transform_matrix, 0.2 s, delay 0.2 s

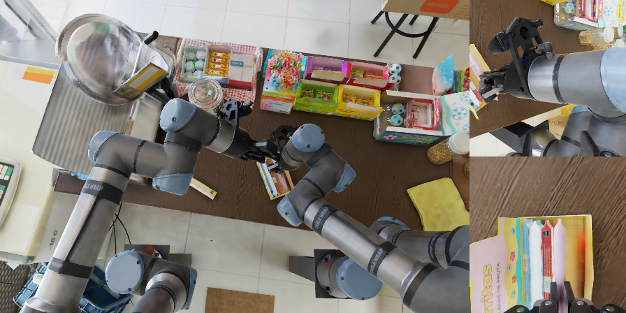R 343 -129 98, -4 12 -99, 35 -93 -13, 10. L 308 -68 361, -8 -70 -71, -8 -71 70, 50. Camera 66 6 1203, 28 2 -96, 3 -100 -1
right matrix: 0.935 0.353 -0.039 0.343 0.355 -0.926 0.124 -0.129 0.008 -0.130 -0.992 0.098; gripper: 0.010
left matrix: 0.993 -0.082 -0.082 0.308 -0.116 -0.706 -0.699 -0.068 -0.001 0.704 -0.710 0.361; gripper: 0.050

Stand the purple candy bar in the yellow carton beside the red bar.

right matrix: 0.933 0.357 -0.043 0.342 0.360 -0.925 0.120 -0.130 0.003 -0.127 -0.992 0.094; gripper: 0.000
left matrix: 0.993 -0.082 -0.083 0.308 -0.117 -0.706 -0.699 -0.068 -0.001 0.704 -0.711 0.361; gripper: 0.051
